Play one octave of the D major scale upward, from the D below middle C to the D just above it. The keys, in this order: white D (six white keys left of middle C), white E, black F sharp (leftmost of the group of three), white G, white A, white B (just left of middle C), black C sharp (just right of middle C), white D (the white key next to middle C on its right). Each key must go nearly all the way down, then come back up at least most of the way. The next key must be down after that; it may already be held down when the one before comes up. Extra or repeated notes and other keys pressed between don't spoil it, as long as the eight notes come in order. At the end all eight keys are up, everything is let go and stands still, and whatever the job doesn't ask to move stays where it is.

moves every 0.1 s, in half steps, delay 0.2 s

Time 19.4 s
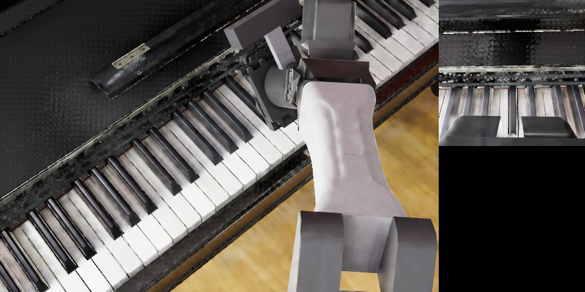C562 R513684361456573553579502562000

R501430504
R524422490
R549420475
R566436452
R564438453
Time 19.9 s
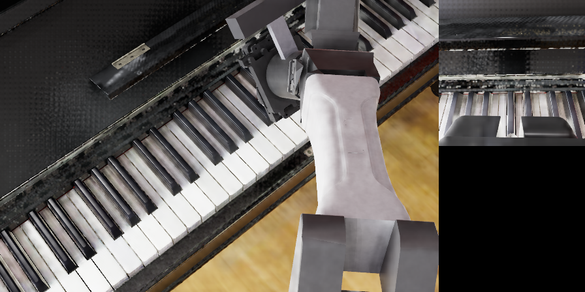C562 R514680363455571554579502562000

R551462464504498494500
R526492478509496495500
R509524484509494495500
R504510499511494496500
R508492512515496495500
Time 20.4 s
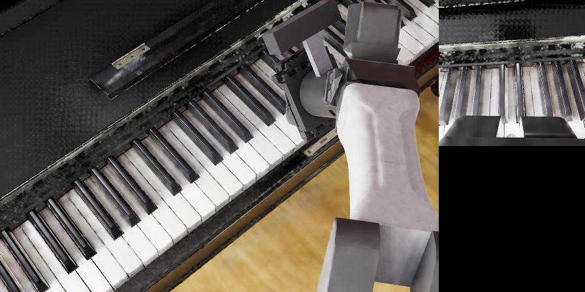C562 R523683355456575550580507560000

R509490514515496495500
R510498509513496496500
R510506509513496494500
R510516509510496492500
R511528509509498490500
